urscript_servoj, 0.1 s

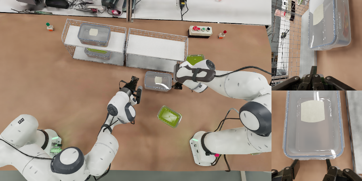R joints 0 7 23 -150 47 160 -103, 408 -326 58, 4 34 -94, 99 -12 0, 56. L joints 55 -74 -121 -105 -128 178 127, 412 -64 96, 72 -41 -56, -59 6 -80, 0. Camera -2 0 1176, 29 -5 -95, 1 -100 5
servoj([0.0072, 0.1177, 0.4003, -2.6233, 0.8209, 2.7871, -1.8033]) # right
rq_move(91) # right
servoj([0.9627, -1.2884, -2.1031, -1.8334, -2.2316, 3.0999, 2.2094]) # left
rq_move(255) # left

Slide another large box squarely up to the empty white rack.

servoj([0.0133, 0.1238, 0.4051, -2.6164, 0.8123, 2.7918, -1.7841]) # right
rq_move(90) # right
